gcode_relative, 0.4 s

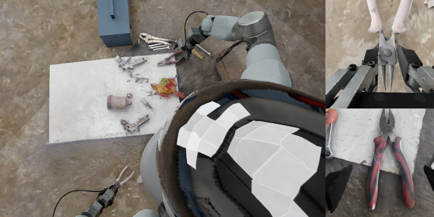R 411 -428 68, 30 51 -81, 87 -50 1, 90. L 153 409 46, 1 -51 -86, -100 -3 0, 23. Camera 126 29 1219, 11 -12 -99, -75 -66 0

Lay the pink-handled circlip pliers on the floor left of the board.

T1 G91 G1 X0.0 Y0.0 Z0.1 A0.0 B0.0 C0.0 S90.3
T2 G91 G1 X-3.5 Y6.3 Z-15.7 A0.1 B0.1 C0.1 S0.0
